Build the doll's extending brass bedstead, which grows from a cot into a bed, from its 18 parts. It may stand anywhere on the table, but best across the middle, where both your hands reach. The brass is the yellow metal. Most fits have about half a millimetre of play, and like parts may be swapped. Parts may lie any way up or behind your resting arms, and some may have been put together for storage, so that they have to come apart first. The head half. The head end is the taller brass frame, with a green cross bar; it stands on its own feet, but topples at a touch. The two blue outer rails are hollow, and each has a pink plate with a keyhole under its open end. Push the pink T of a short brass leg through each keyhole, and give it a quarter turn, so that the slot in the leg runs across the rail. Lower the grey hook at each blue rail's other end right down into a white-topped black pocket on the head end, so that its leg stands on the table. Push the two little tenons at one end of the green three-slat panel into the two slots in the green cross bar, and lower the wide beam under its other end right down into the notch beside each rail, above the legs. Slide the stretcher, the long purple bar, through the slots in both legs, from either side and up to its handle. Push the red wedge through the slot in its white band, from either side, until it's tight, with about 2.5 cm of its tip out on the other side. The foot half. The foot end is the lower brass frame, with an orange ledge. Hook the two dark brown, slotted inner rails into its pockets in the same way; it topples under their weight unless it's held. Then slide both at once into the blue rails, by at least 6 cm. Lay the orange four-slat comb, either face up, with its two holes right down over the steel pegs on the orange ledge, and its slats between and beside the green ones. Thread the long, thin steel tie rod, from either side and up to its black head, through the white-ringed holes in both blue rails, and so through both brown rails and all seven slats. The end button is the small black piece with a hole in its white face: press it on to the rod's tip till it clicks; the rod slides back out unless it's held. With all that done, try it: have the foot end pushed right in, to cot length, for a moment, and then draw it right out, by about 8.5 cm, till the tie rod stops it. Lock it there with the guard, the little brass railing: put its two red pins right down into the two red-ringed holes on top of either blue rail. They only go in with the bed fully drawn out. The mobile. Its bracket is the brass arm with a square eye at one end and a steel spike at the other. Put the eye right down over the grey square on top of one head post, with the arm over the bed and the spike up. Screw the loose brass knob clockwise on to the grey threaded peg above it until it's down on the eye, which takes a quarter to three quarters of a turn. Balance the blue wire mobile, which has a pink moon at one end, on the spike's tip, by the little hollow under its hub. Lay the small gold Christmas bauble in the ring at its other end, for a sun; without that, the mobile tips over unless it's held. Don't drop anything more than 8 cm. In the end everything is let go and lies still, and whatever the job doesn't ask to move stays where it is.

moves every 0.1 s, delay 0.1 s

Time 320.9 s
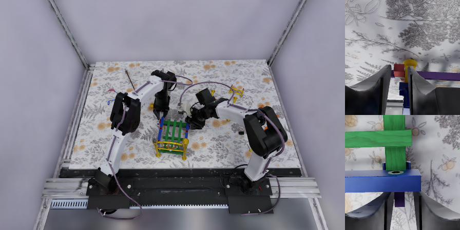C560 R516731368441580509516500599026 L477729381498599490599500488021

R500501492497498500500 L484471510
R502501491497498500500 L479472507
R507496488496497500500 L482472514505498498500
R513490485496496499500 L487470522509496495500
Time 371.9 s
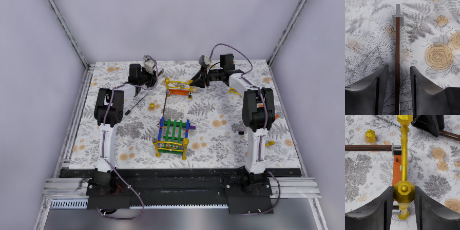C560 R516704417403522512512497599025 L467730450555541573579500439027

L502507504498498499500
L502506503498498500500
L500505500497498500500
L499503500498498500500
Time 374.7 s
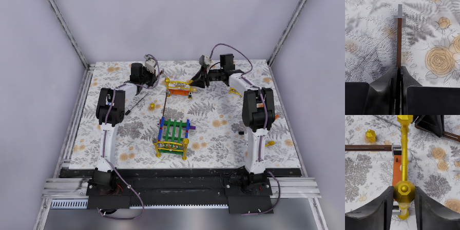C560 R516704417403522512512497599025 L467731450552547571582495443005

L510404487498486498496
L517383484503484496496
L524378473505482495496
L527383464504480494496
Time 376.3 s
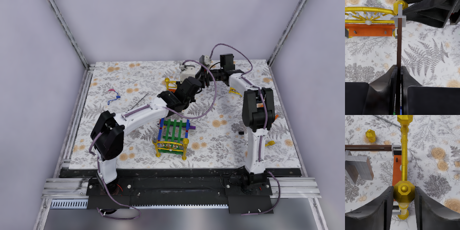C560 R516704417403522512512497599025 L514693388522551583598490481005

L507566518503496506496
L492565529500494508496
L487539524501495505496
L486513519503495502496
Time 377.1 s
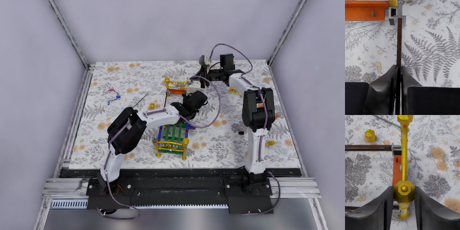C560 R516704417403522513512497599025 L516715394516554583599495484005

L492497503503498502496
L492497503503498501496
L493498502
L494498501
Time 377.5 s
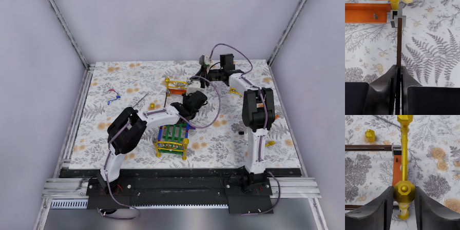C560 R516704417403522513512497599025 L515716394514553584599497485005

L497494501
L499493501
L500494500
L500494499
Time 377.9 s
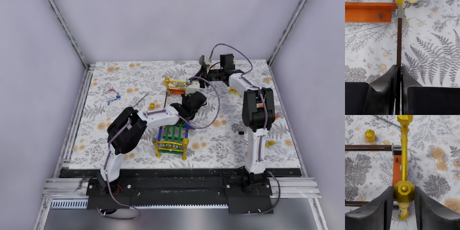C560 R516704417403522513512497599025 L514715395513552584599498486005

L501495499
L501495499
L501497500
hold
hold
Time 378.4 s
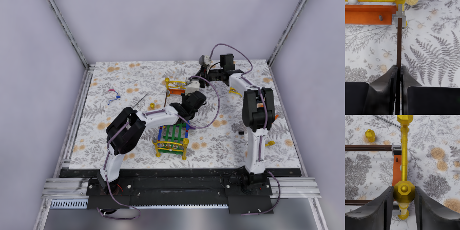C560 R516704417403522513512497599025 L514714395514551585599497486005

hold
L501500502
L502499503501501499496
L501501505
L500503506502500499496
L500505505
L500508502
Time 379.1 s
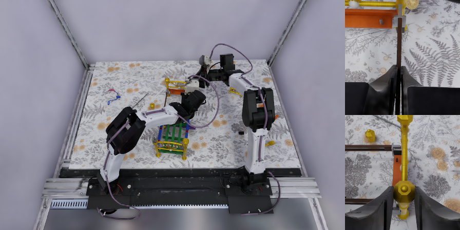C560 R516704417403522513512497599025 L514713396514550586599496486005

L500509501
L500509500
L500509500
L500508500
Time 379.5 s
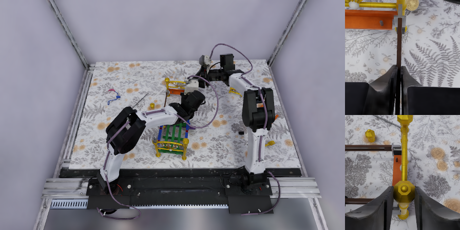C560 R516704417403522513512497599025 L514714396514549586599495486005

L500508500
L500508500
L500508500
L500507500
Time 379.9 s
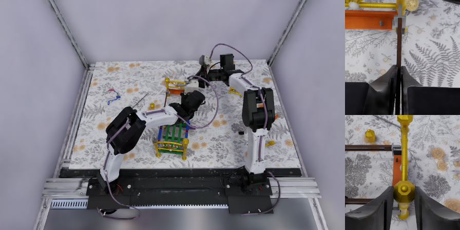C560 R516704417403522513512497599025 L514714396514549586599496486005

L500507500
L500507500
L500507500
L500507500
L500507500
L500506500
L500504500
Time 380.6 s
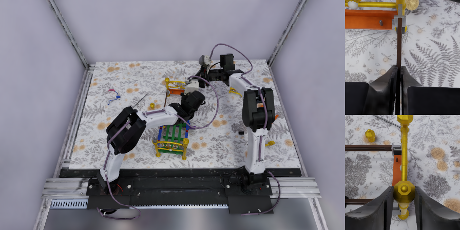C560 R516704417403522513512497599025 L514715396514549586599496486005

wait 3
L500500500
L500500500499500500496
L500502500
L500504500
L501506499
L501508499498500501496
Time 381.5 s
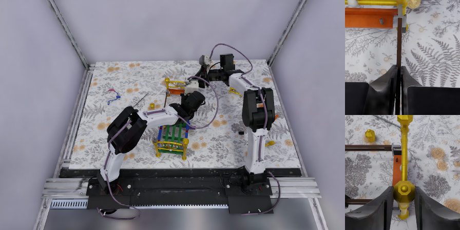C560 R516704417403522513512497599025 L514716396514550586599497486005

L502508499
L502508499
L501507499
L501506499
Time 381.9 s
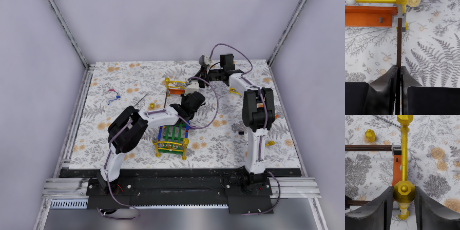C560 R516704417403522513512497599025 L514718397514550585599497486005

L500504498
L500503499
hold
hold
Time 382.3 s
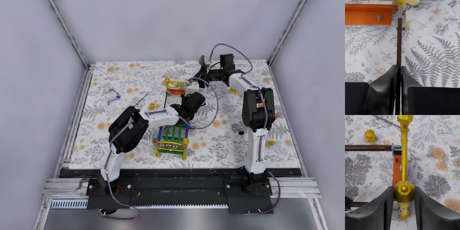C560 R516704417403522513512497599025 L514719397514551585599497486005

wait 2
L500502499
L500503499
L500505499
L500508499
L500510499
L500511499
L500511499
L500508499
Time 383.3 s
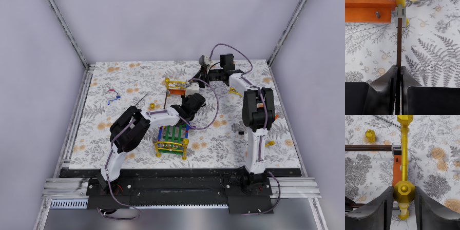C560 R516704417403522513512497599025 L514721397513552585599498486005

L500506499
L500504499
L500503499
L500503499
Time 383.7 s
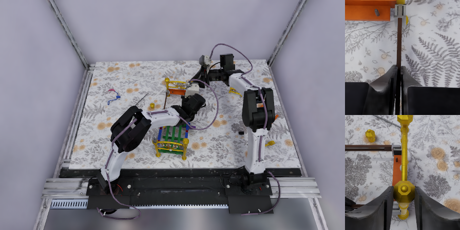C560 R516704417403522513512497599025 L514722397513552585599498486005

L500503499
L500502499
L500502499
L500502499
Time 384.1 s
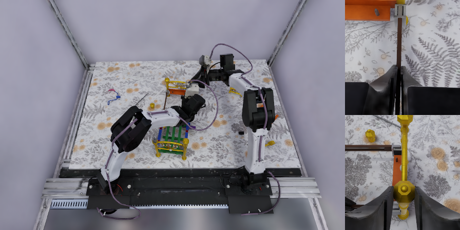C560 R516704417403522513512497599025 L514722397513551585599497486005

L499502499
hold
hold
hold
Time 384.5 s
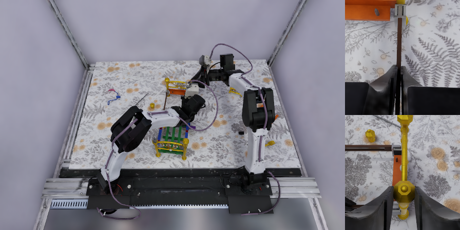C560 R516704417403522513512497599025 L514722397513550585599497486005

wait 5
L500501499498501501516
L500501499498501501516
L500501499499500501514
L500498501
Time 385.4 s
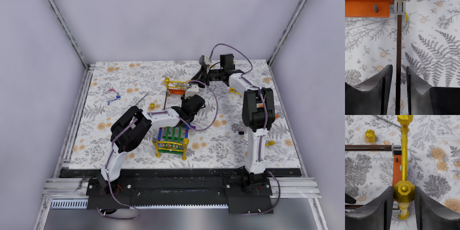C560 R516704417403522513512497599025 L514724396514553584599498485019

L501496502
L501495503
L501496502
L501496502
L501496502
L500496501
L500496500
L499494492500500500500
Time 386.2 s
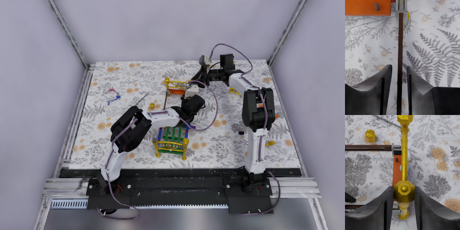C560 R516704417403522513512497599025 L514724396512553584599498486019

L497492484499500501500
L491488470490508505500
L483484459482515510500
R500500498499500500490 L472463452475524508500
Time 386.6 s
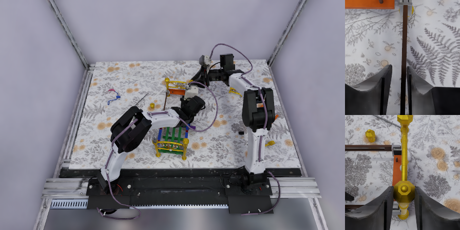C560 R516704417403522513512497599025 L511725392511559580599503484019

R500500497498500500490 L463444451470530505500
R498499497498499500490 L453437449469531501500
R497497497 L441439448470530500500
R497497497 L452449458478523497500
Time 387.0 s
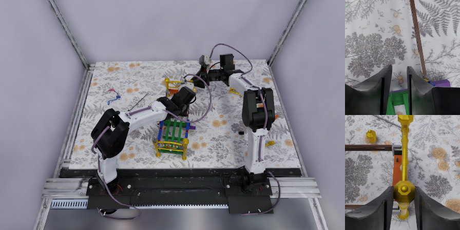C560 R516704417403522512512498599025 L498709381525577559593497464019

R498497498 L470457465486518495500
R498497498 L489472474492514496500
R498497498 L499482481495511497500
R498497498 L504485487497509497500
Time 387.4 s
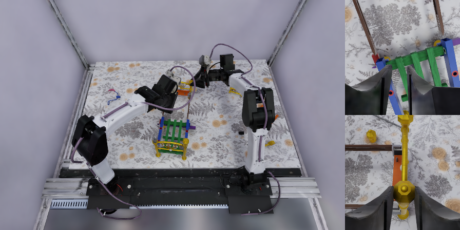C560 R516704417403522512512498599025 L490702375532583546589491456019

R498497498 L505484491500507496500
R498497498 L506482495501505496500
R498497499 L505483496502505496500
R498497499 L505483497502504496500
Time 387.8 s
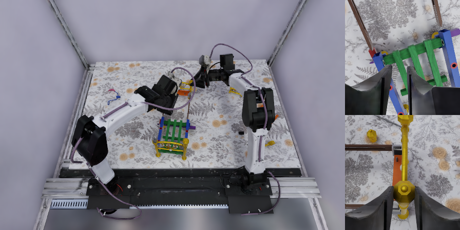C560 R516704417403523512512499599025 L490701373534583544587489453019

R498497499 L503486497502503497500
R498498500 L502490499501502498500
R498498500 L501496500
R498498500 L500502500
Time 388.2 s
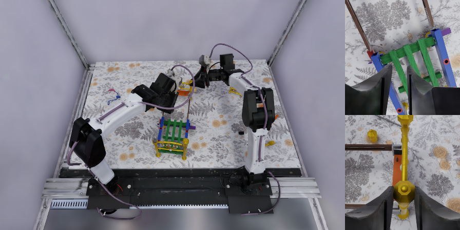C560 R516704417403523512512499599025 L491696373538581545586488450019

R499498500 L499505500
R499498500 L499505500
R499498500 L499505500
R500498500 L499505500
R500498500 L499504500
R500498500 L499504500
R500498500 L499504500
R500498500 L500504500
R502498501 L500504500
R504498501 L500504500
R506498499 L500504500
R507498498501501500490 L500504500
R507498498 L500504500
R507499498 L500504500
R507499498 L500503500
R506498497 L500503499
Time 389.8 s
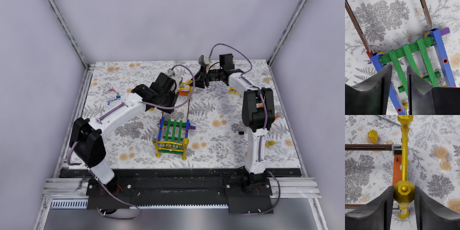C560 R515704416403523512512499599025 L491697373537582544586488450019

R506499497
R506499497
R506499497
R503498497
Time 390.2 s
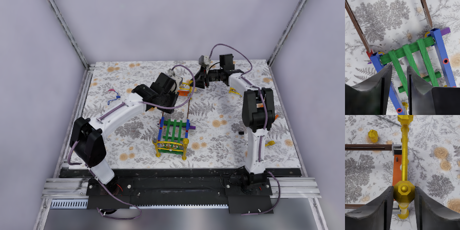C560 R515704416403523512512499599025 L491697373537582544586488450019

R503498498
R503498499
R503498500
R502498500
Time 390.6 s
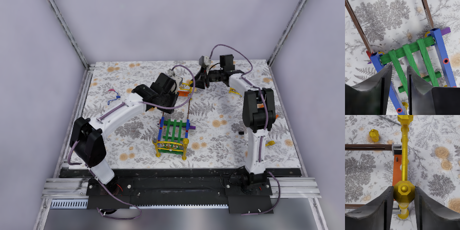C560 R516704415403523512512499599025 L491698373537582544586488450019

R502498500
hold
hold
hold
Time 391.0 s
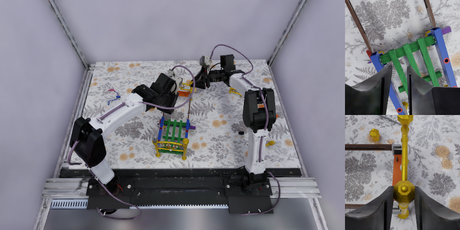C560 R516704415403523512512500599025 L491698373537582543586488450019

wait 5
R498499500
R496499498
R496499495
R496499492
R496499491
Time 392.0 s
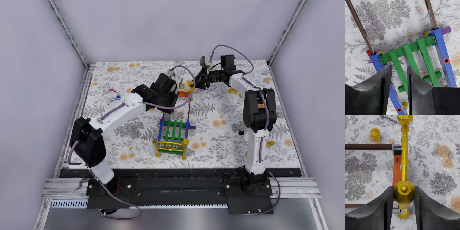C560 R517704414403523512512500599025 L491698373537582543586488450020

R495499492
R495499495
R495499495
R496499494
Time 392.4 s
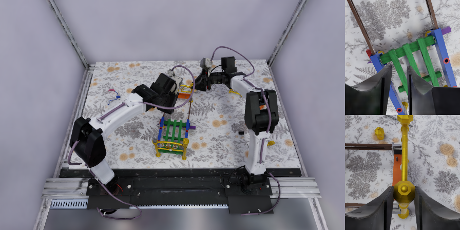C560 R517704412404523512512500599025 L491698373537582543586488450020

R496499495
R495499496
R495499498
R495499499
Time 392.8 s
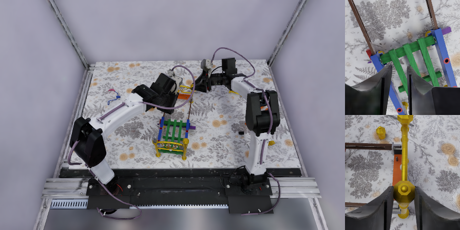C560 R517704410404524513513499599025 L491698373537582543586488450020

R494499499
R494498499
R494498499
R495498500
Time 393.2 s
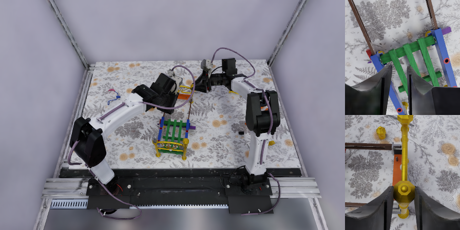C560 R517704410404523513513499599025 L491698373537582543586488450020

R495499500
R496498500
R498499500
hold
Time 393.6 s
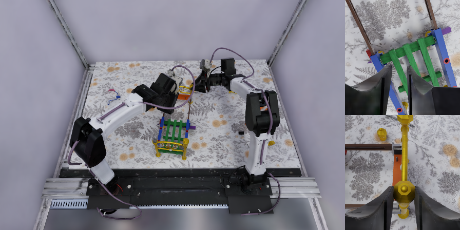C560 R516704410404523513513500599025 L491698373537582543586488450020

hold
hold
L493504488494497502509
L486509476488494504509
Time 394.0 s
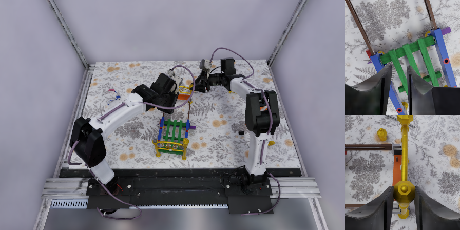C560 R516704410404523513513500599025 L491698373537582544586487451021

L477518460478489508507
L468525447470484512500
L464531439465481516500
L463536435462479519500
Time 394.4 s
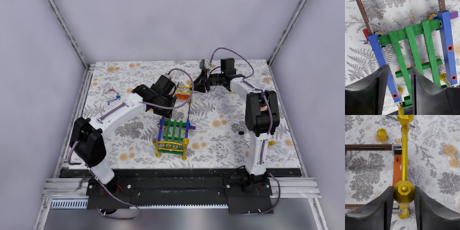C560 R516704410404523513513500599025 L485702364527591531592485464028

L467537439464480520500
L469538444466482521500
L476530458474487517500
L482520469481492513500
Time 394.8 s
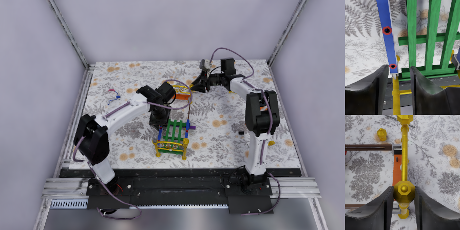C560 R516704410404523513513499599025 L478711350509599507599492485028

L488511479488496509500
L491507485491498507500
L492507487492499506500
L491507487492500506500
